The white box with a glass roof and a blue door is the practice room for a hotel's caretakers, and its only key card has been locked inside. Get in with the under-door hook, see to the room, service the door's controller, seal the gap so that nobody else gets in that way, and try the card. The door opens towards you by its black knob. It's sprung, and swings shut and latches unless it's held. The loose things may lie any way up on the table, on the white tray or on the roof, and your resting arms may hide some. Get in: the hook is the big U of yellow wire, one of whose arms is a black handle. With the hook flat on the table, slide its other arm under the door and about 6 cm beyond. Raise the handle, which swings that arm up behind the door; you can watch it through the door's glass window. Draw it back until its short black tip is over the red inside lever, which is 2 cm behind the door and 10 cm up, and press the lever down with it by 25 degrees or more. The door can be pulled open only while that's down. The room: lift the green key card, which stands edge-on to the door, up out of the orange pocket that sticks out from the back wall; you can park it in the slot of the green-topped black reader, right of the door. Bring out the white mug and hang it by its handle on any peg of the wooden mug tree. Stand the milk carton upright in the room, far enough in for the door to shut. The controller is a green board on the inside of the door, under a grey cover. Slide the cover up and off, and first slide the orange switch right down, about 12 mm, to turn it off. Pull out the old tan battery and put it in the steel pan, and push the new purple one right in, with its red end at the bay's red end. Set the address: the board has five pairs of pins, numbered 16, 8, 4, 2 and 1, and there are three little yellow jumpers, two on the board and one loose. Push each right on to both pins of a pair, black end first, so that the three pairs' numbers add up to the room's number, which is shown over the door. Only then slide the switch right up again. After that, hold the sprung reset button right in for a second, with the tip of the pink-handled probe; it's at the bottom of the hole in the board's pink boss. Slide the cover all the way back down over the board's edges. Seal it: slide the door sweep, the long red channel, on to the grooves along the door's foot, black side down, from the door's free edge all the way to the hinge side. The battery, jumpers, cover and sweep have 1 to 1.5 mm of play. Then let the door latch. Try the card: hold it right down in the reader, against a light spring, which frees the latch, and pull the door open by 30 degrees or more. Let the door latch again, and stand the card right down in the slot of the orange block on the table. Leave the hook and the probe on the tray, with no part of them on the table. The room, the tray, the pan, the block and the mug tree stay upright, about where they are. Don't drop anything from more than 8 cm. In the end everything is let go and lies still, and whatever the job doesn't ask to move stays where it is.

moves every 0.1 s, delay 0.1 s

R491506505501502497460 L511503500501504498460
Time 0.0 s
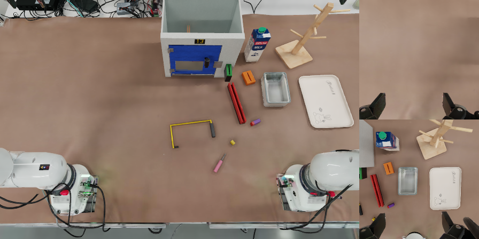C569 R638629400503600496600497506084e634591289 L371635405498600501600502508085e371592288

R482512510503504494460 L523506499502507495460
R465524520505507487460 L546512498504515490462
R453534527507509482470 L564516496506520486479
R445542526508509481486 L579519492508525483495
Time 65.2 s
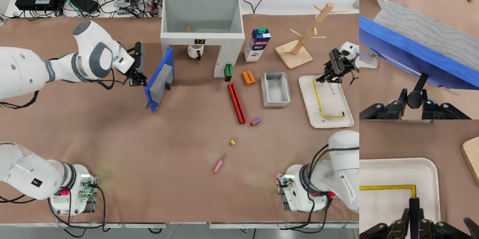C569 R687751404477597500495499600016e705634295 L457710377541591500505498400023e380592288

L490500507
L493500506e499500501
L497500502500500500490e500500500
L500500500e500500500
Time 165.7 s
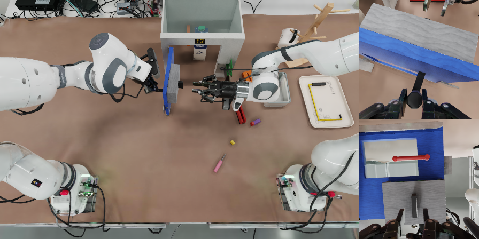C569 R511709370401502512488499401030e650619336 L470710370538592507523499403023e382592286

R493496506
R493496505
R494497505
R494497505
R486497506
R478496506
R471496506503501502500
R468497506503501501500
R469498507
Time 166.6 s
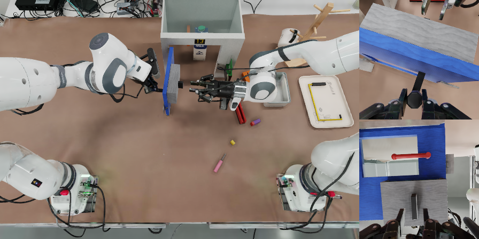C569 R507708371401501512488499401030e648620337 L470710370538592507523499403023e382592286

R472499508
R476499509
R479499510
R482500509
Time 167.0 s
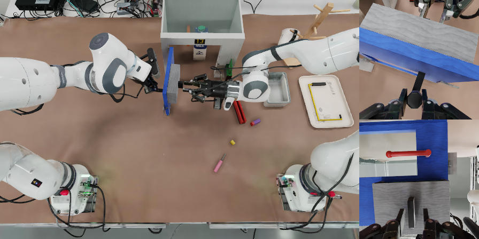C569 R500708371401502512488500401030e643622339 L470710370538592507523499403023e382592286

R484500508
R488500507
R491499507
R493499507
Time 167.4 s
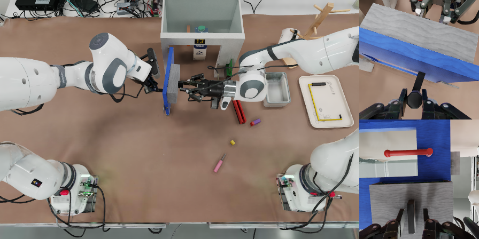C569 R498708371401501512488500401030e642623340 L470710370538592507523499403023e382592286

R494499507
R494499506
R494499505
R494499505
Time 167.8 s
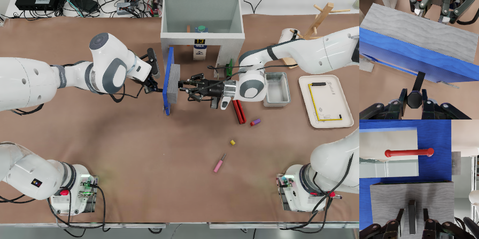C569 R497708372401501512488500401030e642624340 L470710370538592507523499403023e382592286

R494499504
R495500503
R497500502
hold
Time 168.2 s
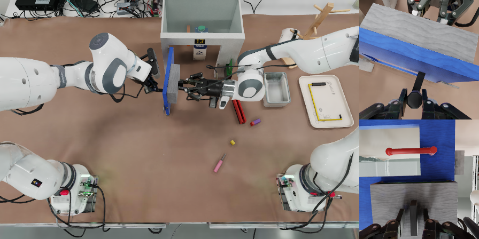C569 R496708373401500513487501401030e641625341 L470710370538592507523499403023e382592286

hold
hold
hold
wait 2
R501500500500499500470
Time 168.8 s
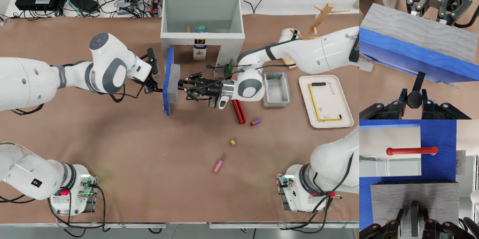C569 R496708373401500513487501401030e641626342 L470710370538592507523499403023e382592286

R501500500500499500470
R500500500500499500471
R500500499500499500487
R500500499500499500490
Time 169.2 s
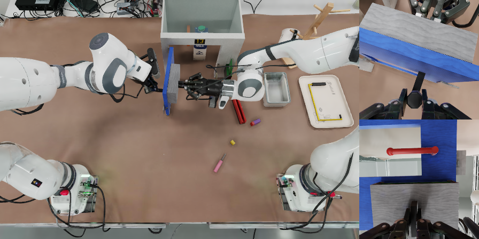C569 R496708373401500513487501401010e642625342 L470710370538592507523499403023e382592286

R500500499500499500490
R500500499500499500490
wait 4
R501496499
R501492499500500501490
R502487498
R502481498
R502475498
R502468498500500502490
R503464498
R503460498
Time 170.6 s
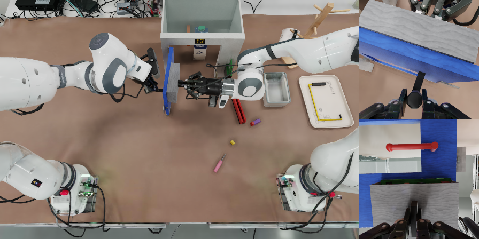C569 R496705373401500513487501401010e642625341 L470710370538592507523499403023e382592286

R504460498
R504461498501500502490
R504463498
R504465498
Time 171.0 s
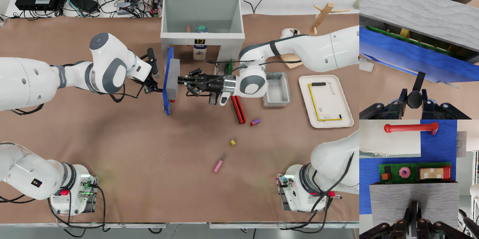C569 R495697373401498512488501401010e644621338 L470710370538592508523499403023e382592286

R504466498500501502490
R504467498
R505469498500501503490
R505471498
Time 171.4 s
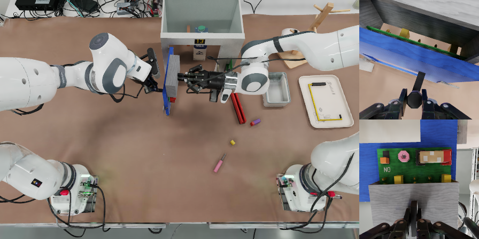C569 R495691373401497512488502401010e645618335 L470710370538592508523499403023e382592286

R505472498
R505472498
R505473498
R505474498
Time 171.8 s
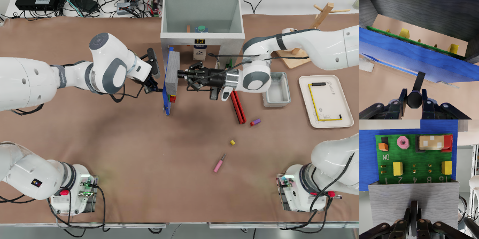C569 R495685373401495511489502401010e646615333 L470710370538592508523499403023e382592286

R505478498
R505481497
R505487497
R505492496
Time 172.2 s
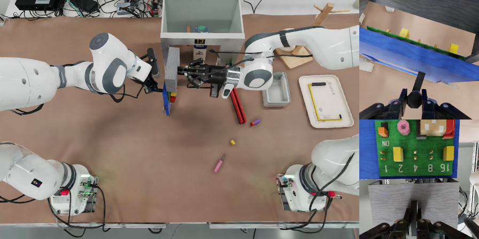C569 R495680373401494511489502401010e647614331 L470710370538592508523499403023e382592286

R506495497
R506497497
R506497497
R506497497
R506497497
R506497497
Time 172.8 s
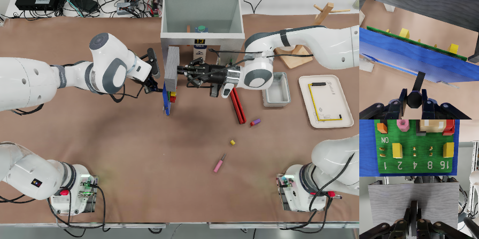C569 R495680373401494511488502401010e647613330 L470710370538592508523499403023e382592286

R506497497
R505498497
R503498498
R501498498
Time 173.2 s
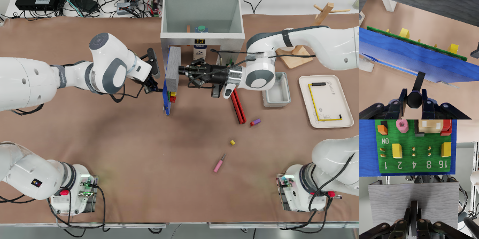C569 R497679373401496512487501401010e646611328 L470710370538592508523499403023e382592286

R500497499
R500497500
R500497500
R500497501
